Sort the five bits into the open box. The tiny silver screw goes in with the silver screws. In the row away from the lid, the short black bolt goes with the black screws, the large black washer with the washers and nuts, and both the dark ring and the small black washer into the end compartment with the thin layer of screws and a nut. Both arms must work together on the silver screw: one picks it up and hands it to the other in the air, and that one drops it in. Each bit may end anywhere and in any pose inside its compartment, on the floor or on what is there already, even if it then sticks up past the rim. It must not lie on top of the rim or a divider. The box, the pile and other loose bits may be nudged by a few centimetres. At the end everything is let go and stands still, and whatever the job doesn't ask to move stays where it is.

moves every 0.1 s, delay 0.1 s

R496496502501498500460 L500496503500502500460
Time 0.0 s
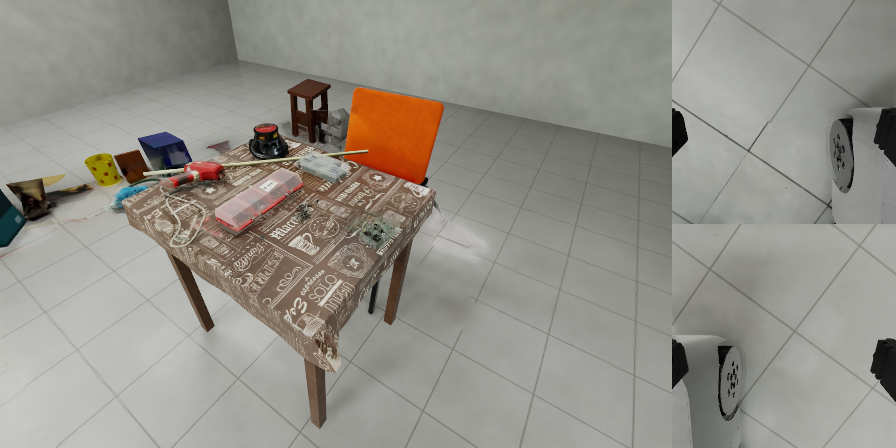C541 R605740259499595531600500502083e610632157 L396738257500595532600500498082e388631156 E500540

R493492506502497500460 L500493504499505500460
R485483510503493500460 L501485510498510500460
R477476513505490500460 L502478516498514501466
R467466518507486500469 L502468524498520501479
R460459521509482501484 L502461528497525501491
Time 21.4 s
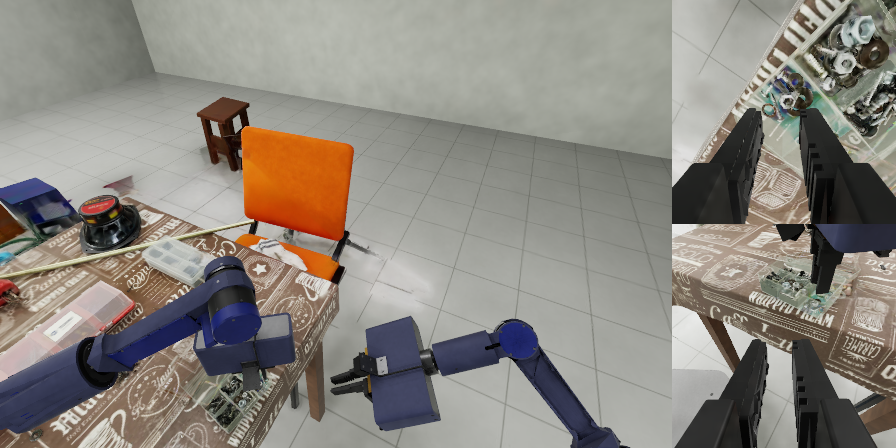C541 R496639308412547497497501600011e609634242 L461654318500600499402500482015e390607274 E500540

L493492502500504500500
L479491507500508500500
L467492511500512500500
L453497515500515500500
L444501517500518500500
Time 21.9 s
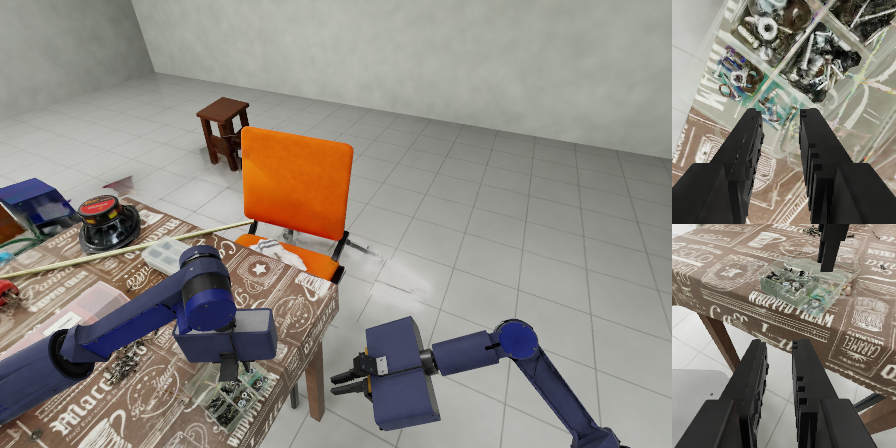C541 R496639308412547498497501600011e609634242 L448651322500600499400500502015e381605274 E500540

L440502518500519501500
L441502518500519500500
L440502518500519500500
L440502518500519500500
L446504516500516500500
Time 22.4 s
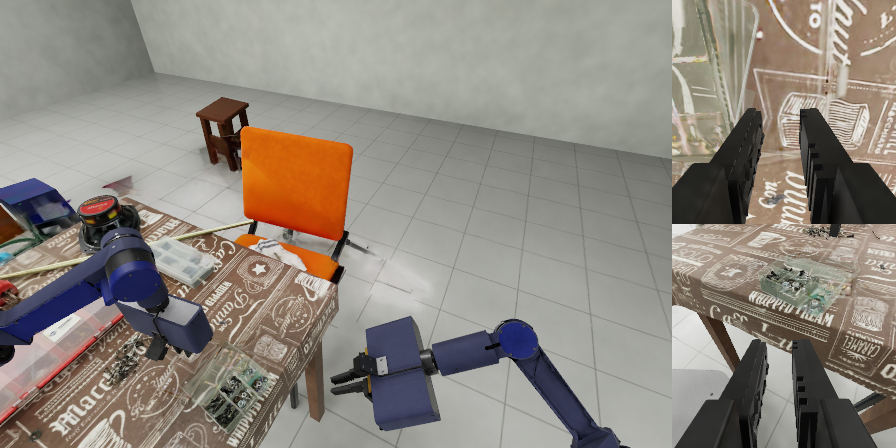C541 R496639308412547497497501600011e609634242 L419652330499600499407499536015e362601270 E500540

L452506514500514500500
L469514506500508500500e476485495
L482519501e481486496
L491515499
L497509499
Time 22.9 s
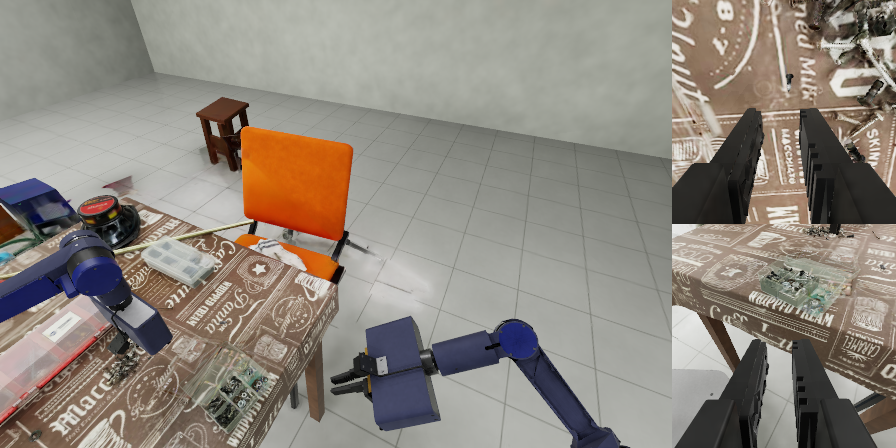C541 R496639308412547497497501600011e609634242 L402659334499600499414500551015e349595267 E500540

L500505499
L500501500e498495502
Le498494502
hold
hold
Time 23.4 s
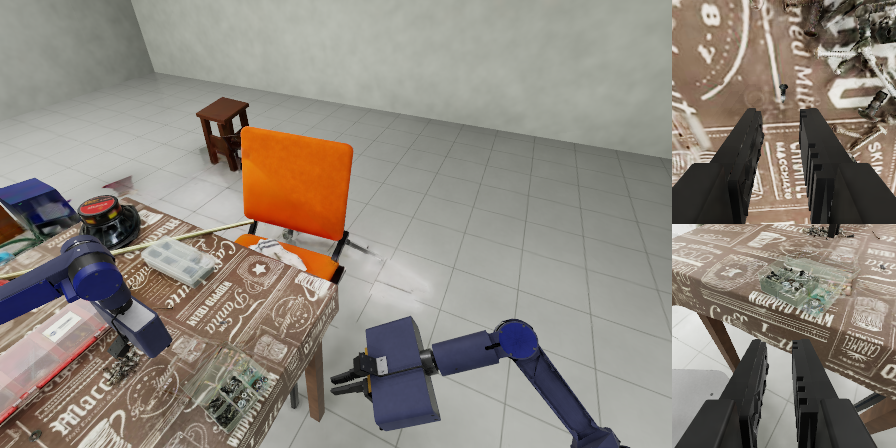C541 R496639308412547497497501600011e609634242 L401661334499600500414500551015e348594267 E500540

hold
L499504499500499500496
L499508498
L500508499
L500507499e496490503
L500504500e494486505
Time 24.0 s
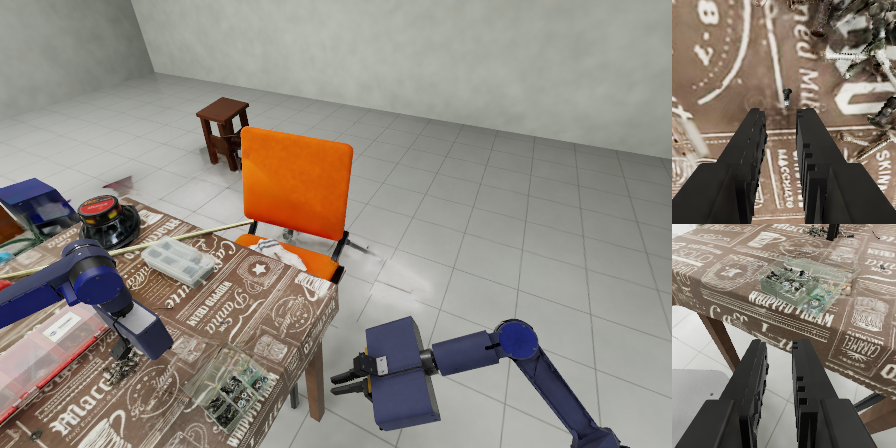C541 R496639308412547497497501600011e609634242 L402664334499600499413500550012e348594266 E500540

L498501501
hold
hold
hold
hold
L500500500500500500488
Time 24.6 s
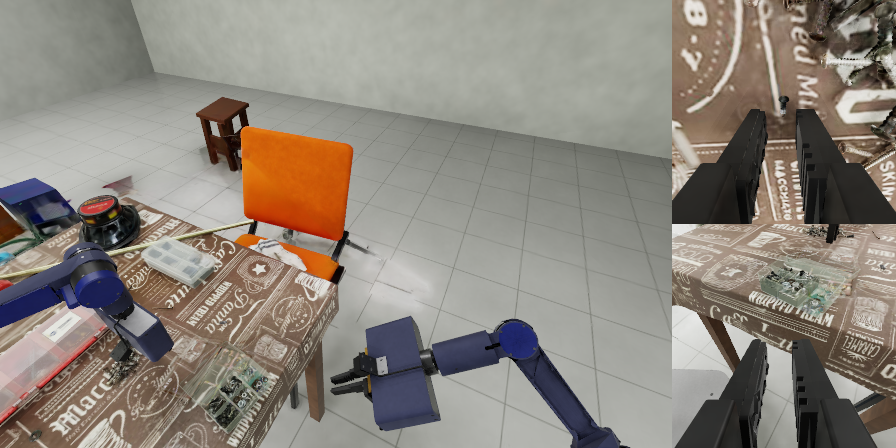C541 R496639308412547497497501600011e609634242 L401664334500600500413500550012e346592267 E500540

L500500500500500500487
hold
hold
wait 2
R497500500 L500494500
R494501499 L500488500
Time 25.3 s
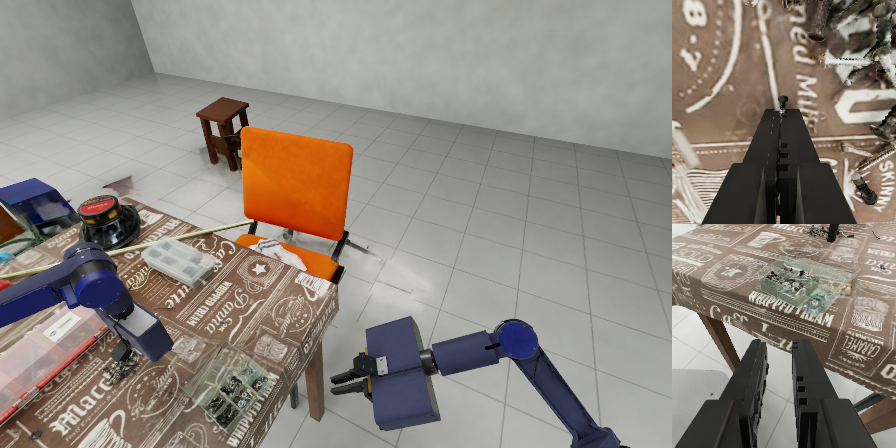C541 R496639308412547497497500600011e608634242 L401663334500600500413500550000e346591268 E500540

R487501496500499501500 L500483500498493501500
R482502495 L500481500497486502500e503485511
R475503493 L504481495495479502500e505487511
R470504491500499501500 L505481489493473502500
R468503490500498502500 L508488482493472502500
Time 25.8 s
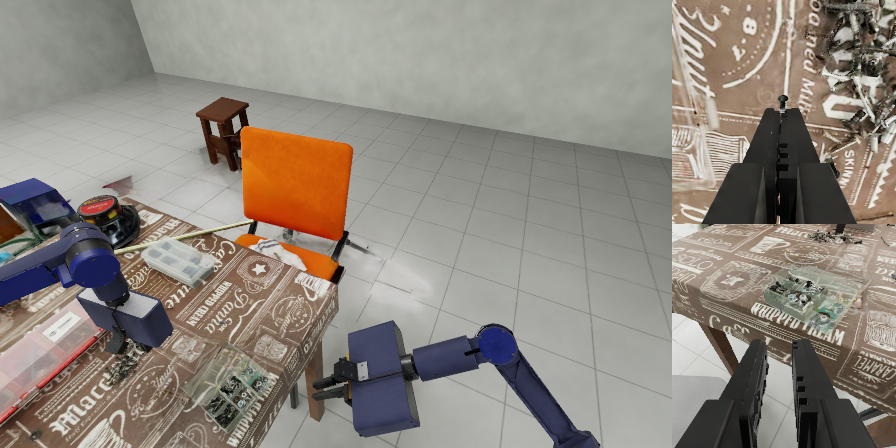C541 R485640305411546496496500600011e602634242 L402654331498600491402500520000e347587270 E500540

R469503491 L510493478493472501500
R469503491500498501500 L510497477492472500500
R468503491 L510499477492472499500
R468503491500498501500 L511499476493471498500
R468503491 L511499476493471497500e494518485
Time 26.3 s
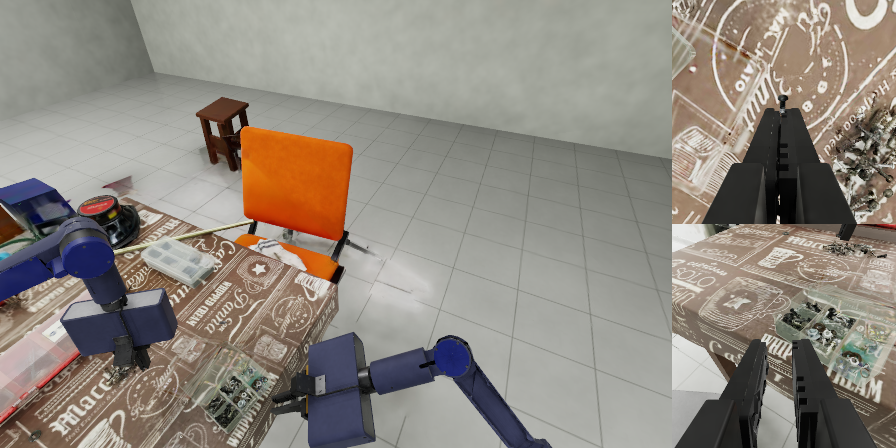C541 R469642300411544493493500600011e590634241 L408652319507598479406499465000e347590268 E500540

R468503491500499501500 L510499476493472496500e492519481
R468503490500498502500 L510500475493472495500
R469503490 L510500476494471495500
R469504491499499501500 L510500477495471495500
R468504492500498501500 L509500476495472494500
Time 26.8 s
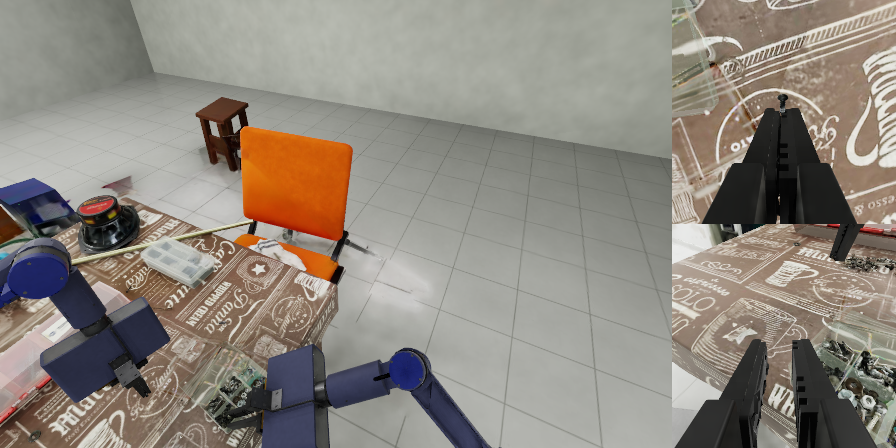C541 R453644295410542491491500600011e578633241 L414651307528593477439499421000e340599256 E500540

R468503492 L509500476496472493500
R468504493 L509500476497471492500
R468505494 L509500476497471492500e482517452
R470504495 L508500479498474493500e486516455
R473504496 L507501480499477494500
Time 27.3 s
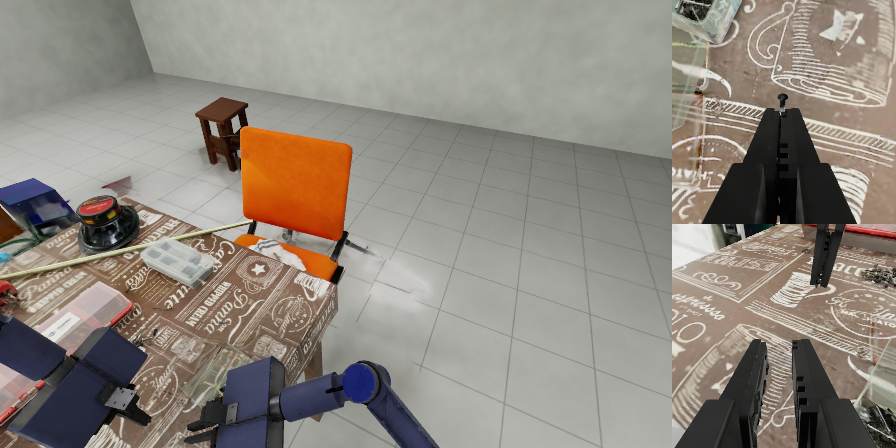C541 R436647292410542490489500599011e567630240 L420650295549587493488499401000e331605236 E500540

R479503497 L505501484500482496500
R484502498 L504501487500486497500
R490502499 L502501493500491497500
R494501499 L501501495500496499500
R498500500 L500500498
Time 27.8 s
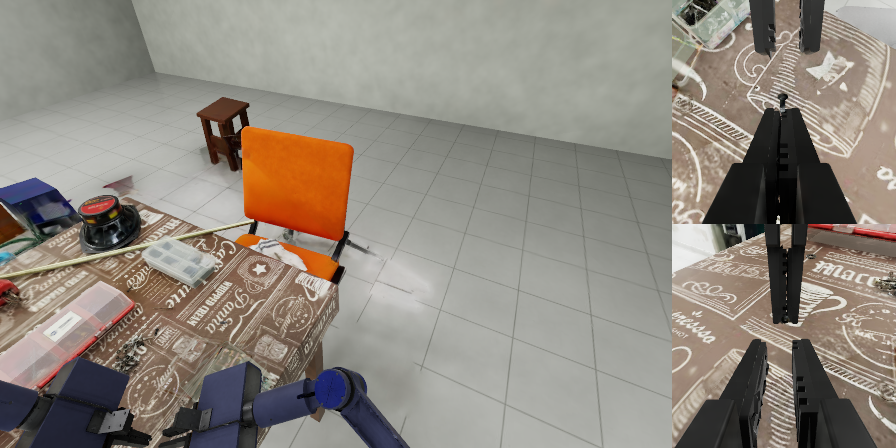C541 R429649291410542490489501599011e561627240 L422650290554584504511498401000e327607223 E500540

hold
hold
hold
R496500500
R493500500
R492500499
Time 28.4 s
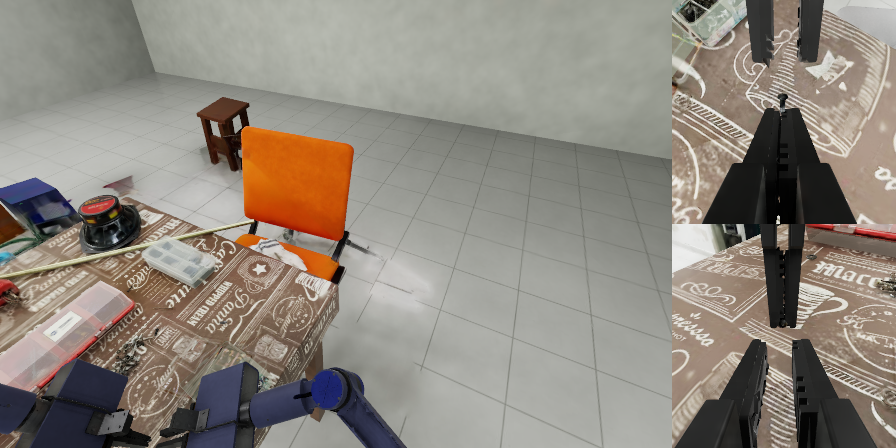C541 R427649291410542490489500599011e559627240 L422650290554584505511498401000e327607223 E500540

R491500499
R492501500
R494501500
R496501500
R498500500
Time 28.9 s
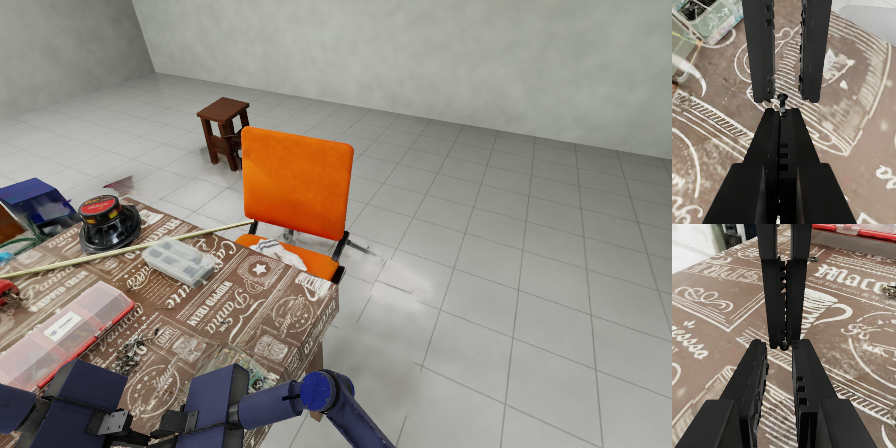C541 R424649291410542490489500599011e557625240 L422650290554584505511499401000e327607223 E500540

hold
hold
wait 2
R500500500500500501490
R500500500500500501489
hold
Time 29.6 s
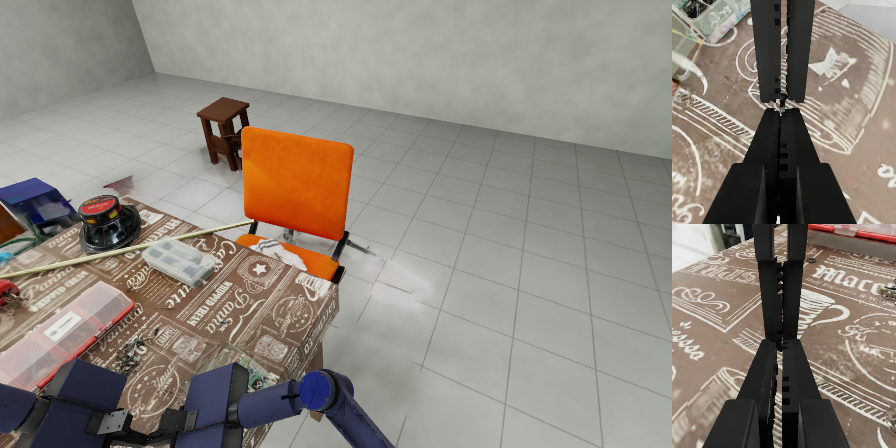C541 R424649291410542490489500599003e556625240 L421650290554584505511499401000e326607223 E500540

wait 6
L500500500500500500516
L501500500500500499516
L500500500500500500509
hold
hold
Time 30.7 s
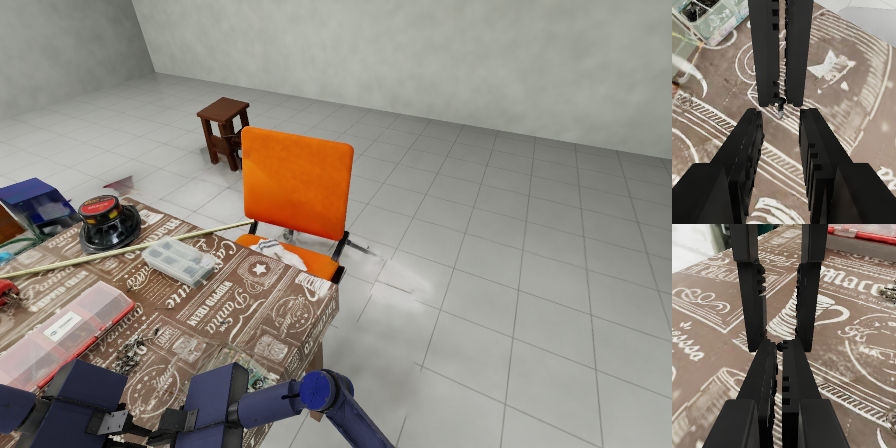C541 R424649291410542490489500599003e557625240 L422650290554584505511499401015e326607222 E500540

hold
R502499500 L497500500500497500500
R505498500 L493500500500495501500
R510496502 L483500501499490504500
R515495504 L476499503499484506500
R518497510500502497498 L477500517498479508500
R518499515500505494498 L480501531497475509500
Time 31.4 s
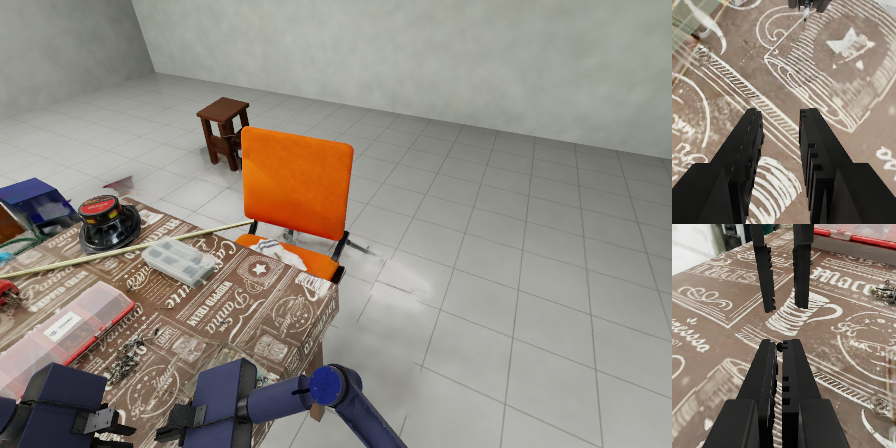C541 R428647292410542490489500599003e559626241 L414650291547588513531498405015e325606220 E500540

R517501518501508492498 L486501539496474509500
R516501518501510490498 L489501540495475509500
R515502518500510489498 L491500541495475508500
R514502518500509490498 L491500541494474508500
R514501518500509490498 L492501541493474507500e532506541
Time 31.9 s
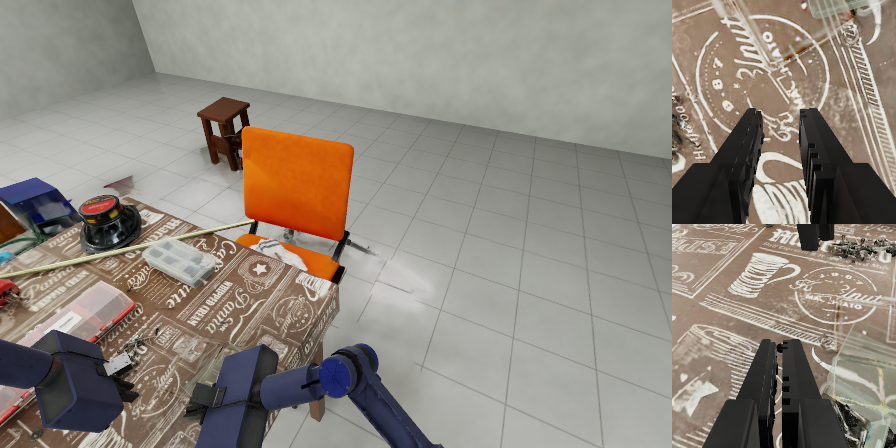C541 R438648302419558505507502600003e563626244 L406651313520596521577498436015e335608238 E500540

R514501518500510490498 L492500541493475506500e534503541
R514502518499510490498 L492500540492475504500
R514502517498509490498 L492500540491474504500
R513502517498509490498 L492500540491474503500
R513503518498510490498 L493499540491474502500
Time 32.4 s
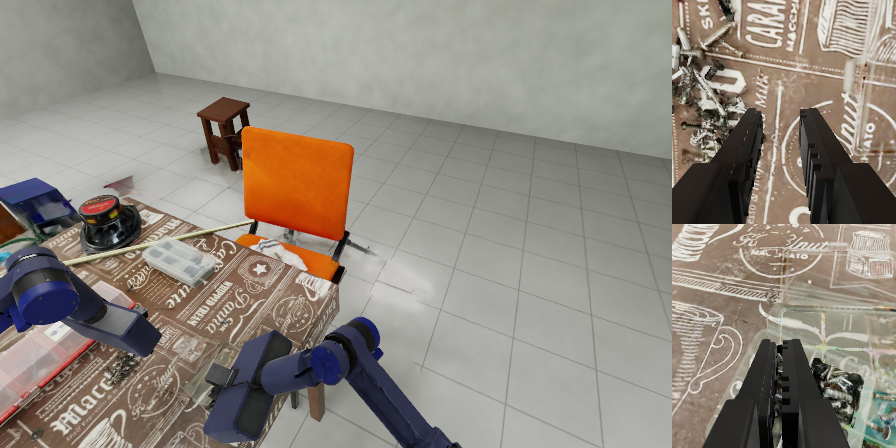C541 R445650311433573516525501597003e560623247 L401653335503599510598499480015e351607258 E500540

R511507514498509491498 L493502536492477501500
R508510510498508492498 L494504532493481500500
R504511505498506494498 L497512521496490500500
R501509501498505496498 L499518513
R500507500499503497498 L500516505
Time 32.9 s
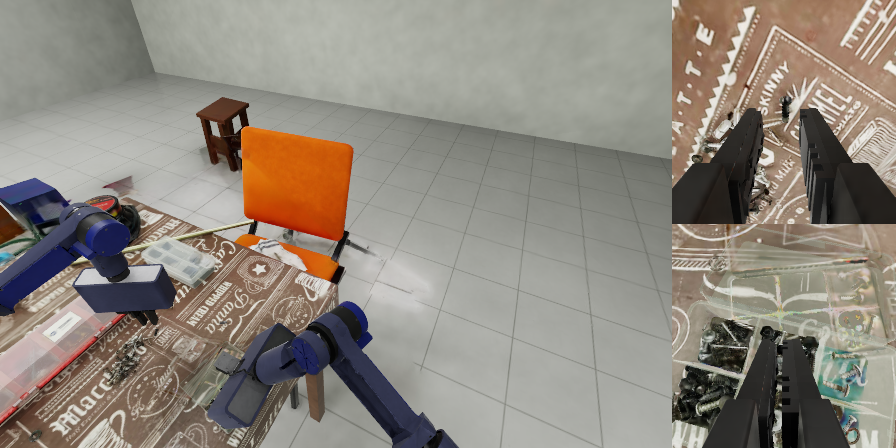C541 R449655315446581522538501592003e556620249 L397657349501600501600499508015e362602270 E500540

R500504500 L500509501
L500504500
hold
hold
hold
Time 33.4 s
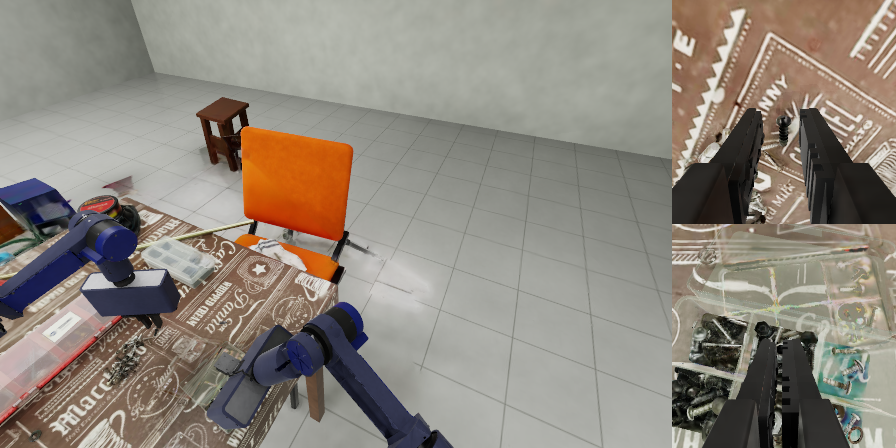C541 R449655316447582522539501592003e555620249 L397660349501600501600499508015e363603270 E500540

R500500500499501500514 L500504498
R500500500499501500508 L500509497
L500510497
L500508499
L500505500
L500503500
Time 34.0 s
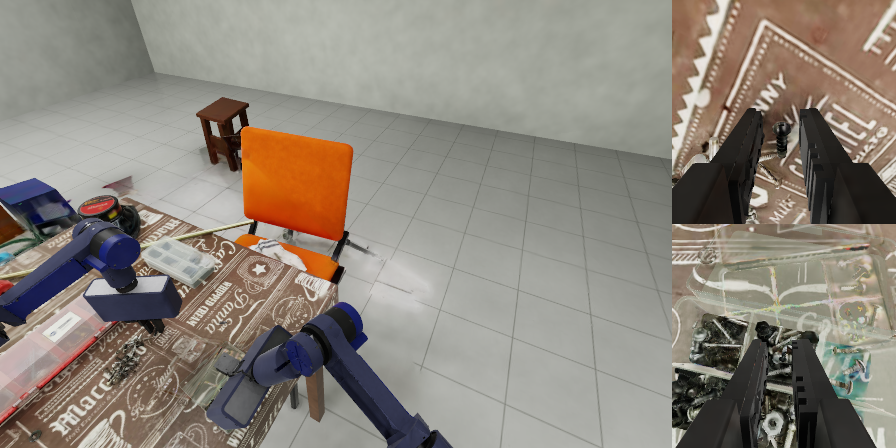C541 R449656315447582522540501592010e555619249 L397664348501600501600499508015e363604269 E500540

hold
hold
hold
hold
L500500500500499500490
L500500500500499500490
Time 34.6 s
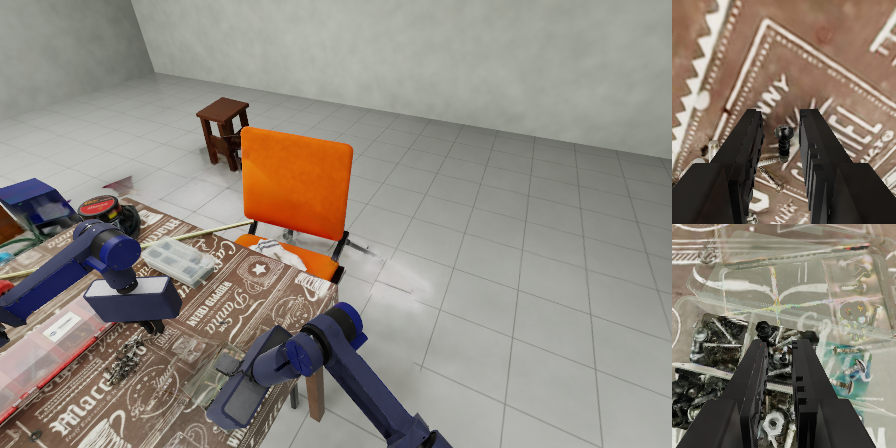C541 R449656315447582522540501592010e555619249 L397664348501600501600499508009e363604269 E500540

hold
hold
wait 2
R502496500 L500494500
R503491499 L500488500
R511483498 L503476497
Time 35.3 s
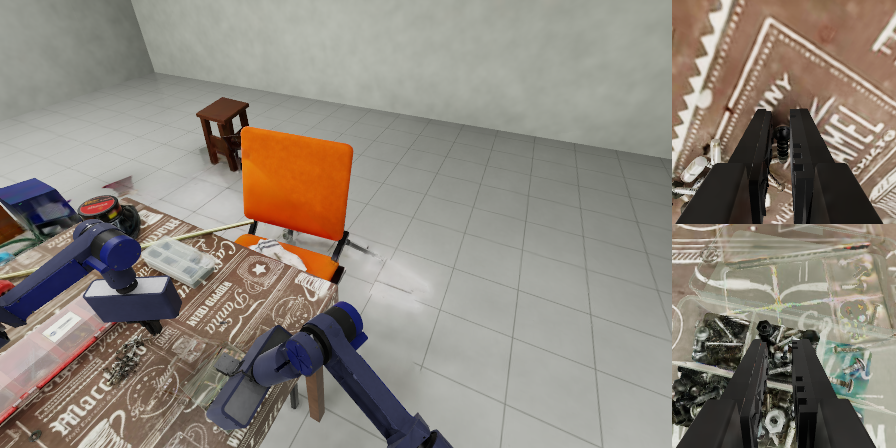C541 R449655315447582522540501592010e556620249 L397663348501600501600499508007e363604269 E500540

R518476498 L506465495
R534481499 L524473482500509500500
R546487498 L541485468500518500500
R552492498 L548495460499522500500
R552495497 L549498460499522500500
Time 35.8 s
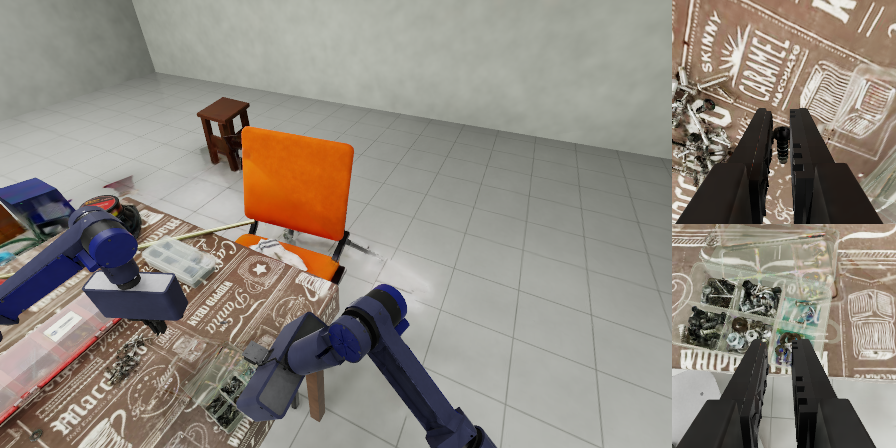C541 R468644315447582522540500592010e567624250 L412651336501600501599499488007e364605269 E500540

R553495498 L549500460500522500500e520518494
R553495498 L549500460500522500500e523518494
R553495497 L550500459500522500500
R553495497 L550499460500522500500
R548496498 L545499465500520500500
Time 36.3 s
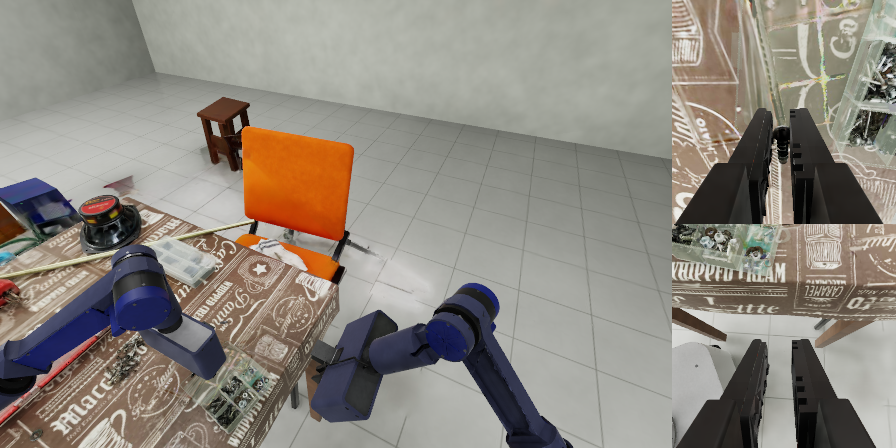C541 R495641313447582522540501592010e585631248 L439650315501600500586500449007e374611267 E500540

R543496498 L540501468500518500500
R534497498 L528507477500514500500
R527498499 L518513485500511500500
R517499499 L508513492499507500500
R510499500 L502510497500504500500
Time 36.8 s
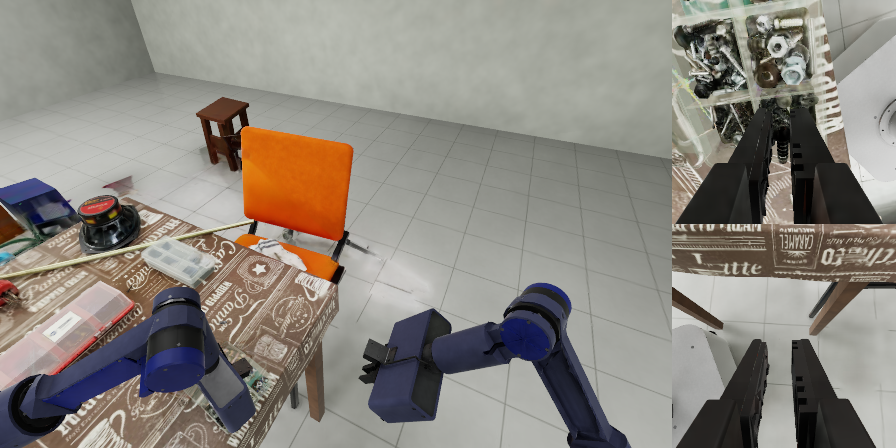C541 R512639313448582523540501592010e596633246 L452654304500600499571499429007e380614267 E500540

R504500500 L500505500
hold
hold
hold
L500500500500500500508
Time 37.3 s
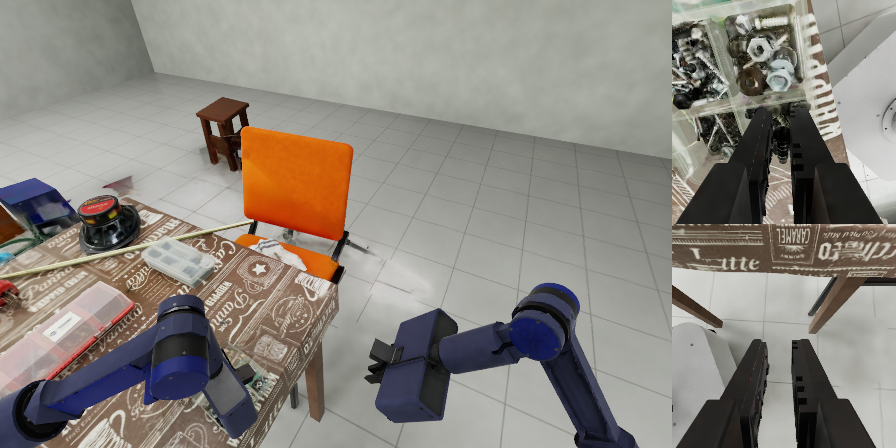C541 R512639313448582522540501592010e597633246 L452656304501600500570499428007e380614266 E500540

L500500500500500500508
L500500500500500500505
hold
hold
hold
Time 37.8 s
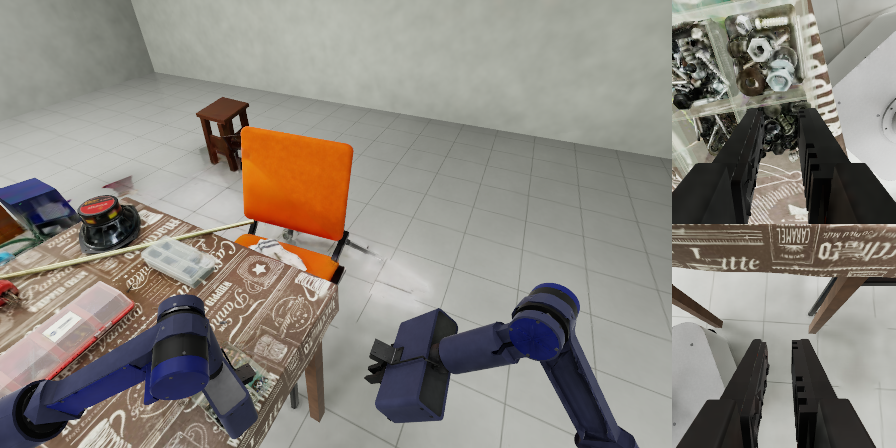C541 R512639313448582522540501592010e597633246 L452656304501600500570499428014e379614266 E500540

L497495502500502500500
L493490503500503500500
L480488509500508500500
L468489514500512500500
L453495521500515500500
L443499525500519500500
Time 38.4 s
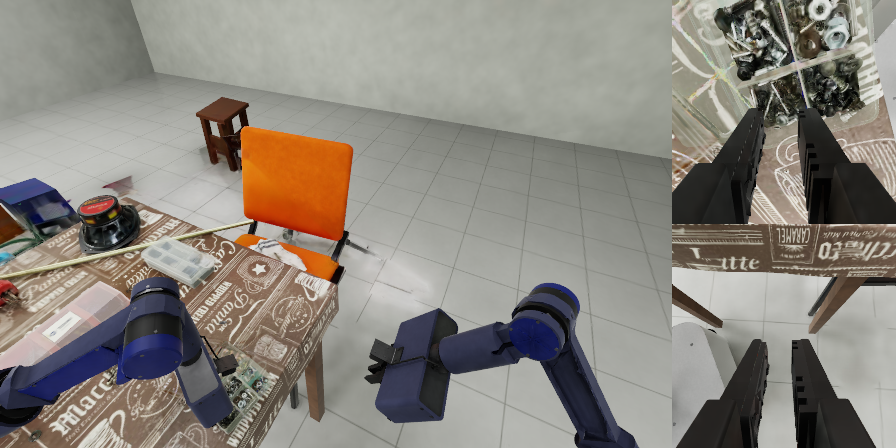C541 R512639313448582522540501592010e597633246 L439651309501600499554499416014e370610266 E500540

L439501526500519500500
L439502526500519500500e463489489
L438502526500519500500e467489489
L439502526500519500500
L439502526500519501500
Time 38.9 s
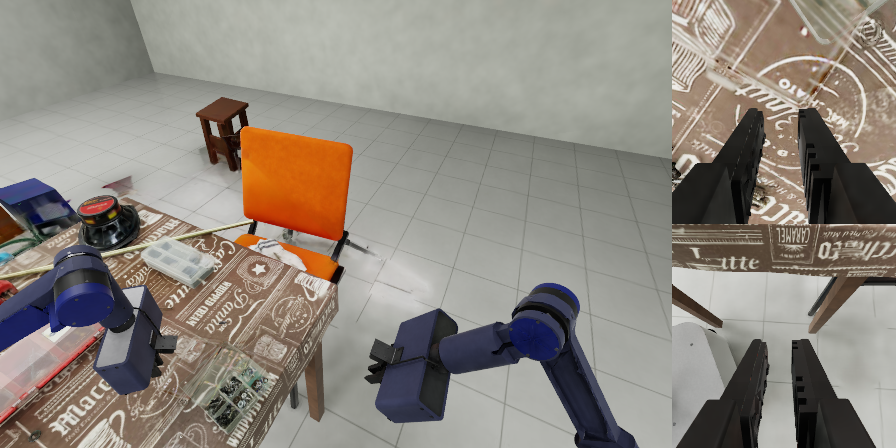C541 R512639313448582522540501592010e597633246 L407653323501600499517499402014e351603262 E500540

L439501526500518500500
L445503523500516500500
L452505520500515500500
L469512513500508500500
L482520507e500507495
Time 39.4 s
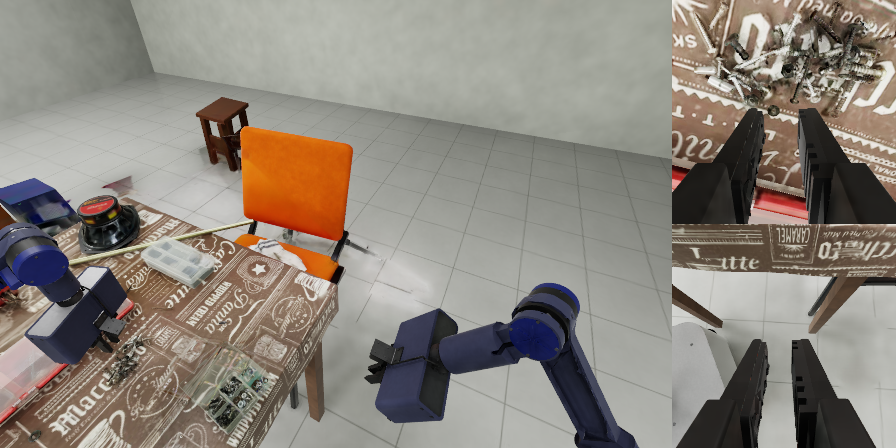C541 R512639313448582522540501592010e597633246 L380655334500600499490499400014e341597259 E500540

L493517503e503509496
L499511500
L501505499
hold
hold
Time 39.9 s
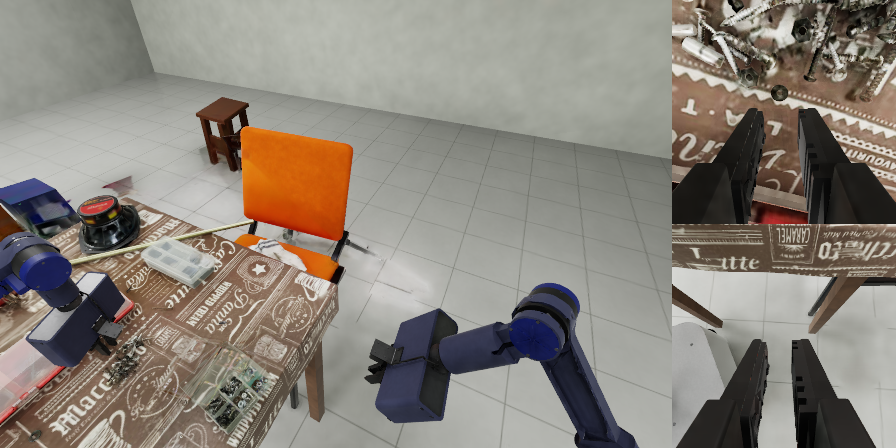C541 R512639313448582522540501592010e597633246 L379660335500600499490499401014e341599258 E500540

hold
L500501501
L500502501
L500502500
L500503500
L500503500
hold
L500502500
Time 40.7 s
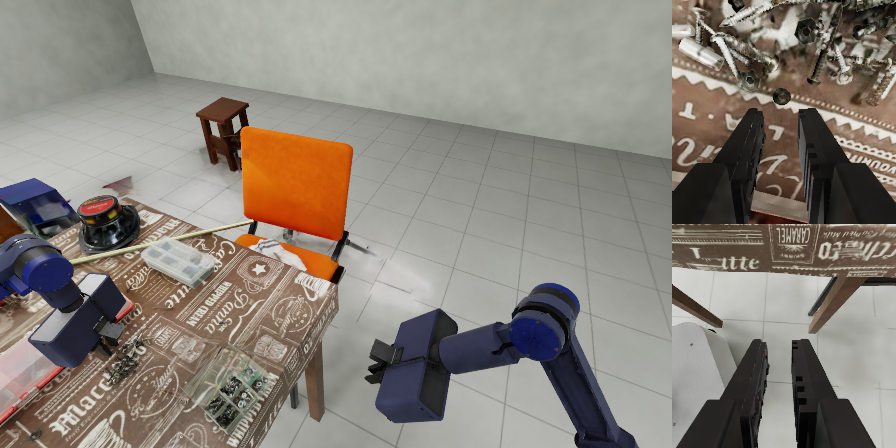C541 R512639313448582522540501592010e597633246 L379661335501600499490499401014e341599258 E500540

L500502501501501500500
L500502501
L499503500
L500503500
L500503500
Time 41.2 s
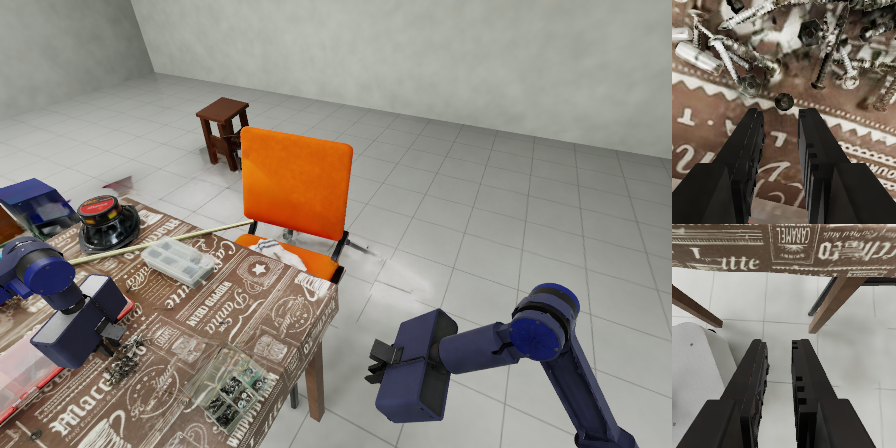C541 R512639313448582522540501592010e597633246 L380662335501600500489500401014e342599257 E500540

L501502500
L501502500
L501502500
L502502500
L502502500
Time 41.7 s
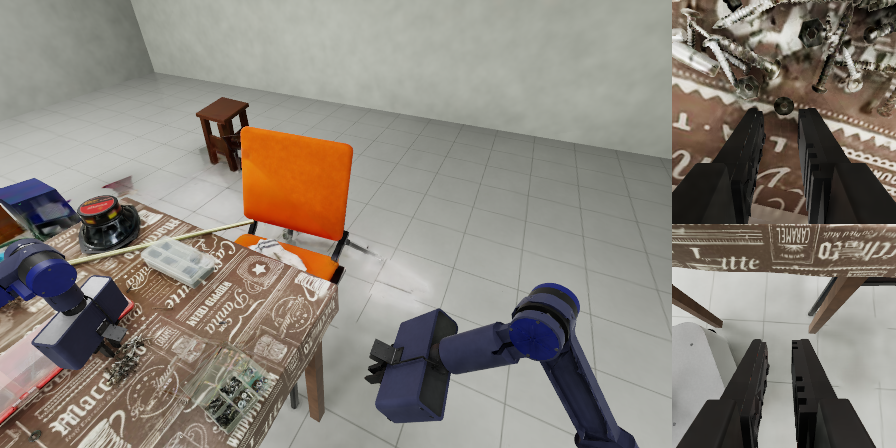C541 R512639313448582522540501592010e597633246 L380663335501600500489500401014e342600257 E500540

L502502500
L501502500
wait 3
L500499500
L500498500
hold
L500500500500500500490
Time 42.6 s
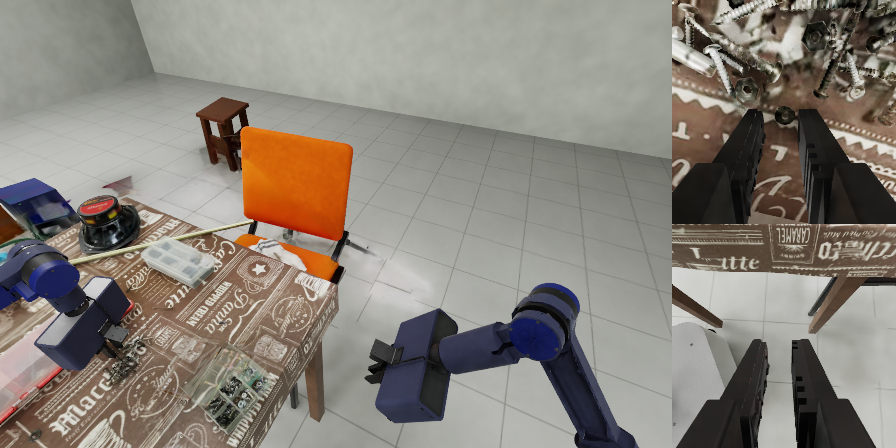C541 R512639313448582522540501592010e597633246 L380664335501600500489500401014e342600257 E500540

L500500500500500500490
hold
hold
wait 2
L500494500500500500505
L500489500
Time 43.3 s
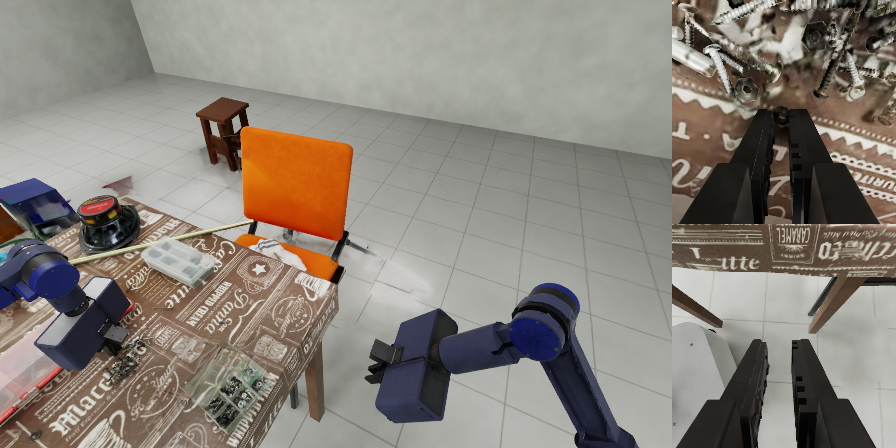C541 R512639313448582522540501592010e597633246 L380664335500600500489500401006e342599258 E500540

L504476499
L507465498
L529473494500498500500
L550484490500495500500
L561493487500495500500
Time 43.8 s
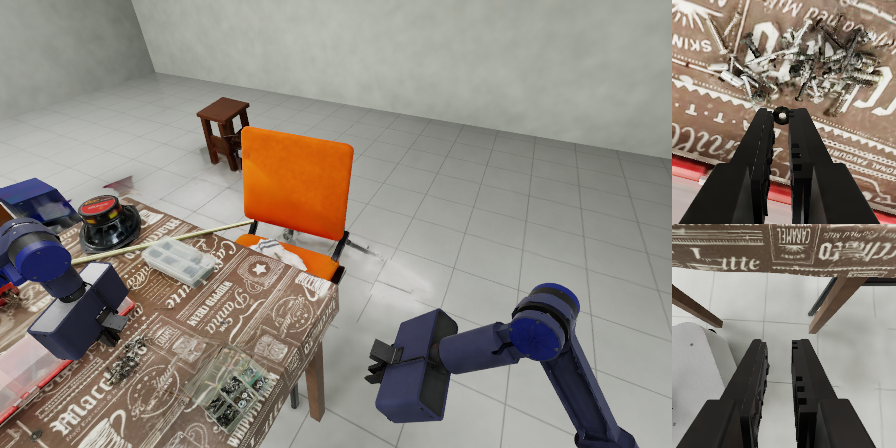C541 R512639313448582522540501592010e597633246 L392651332500600499494500400006e346598262 E500540

L561498487500495500500
L561500487500495500500e537516512
L561499487500495500500e540516511
L563499486500495499500
L562499486500495499500
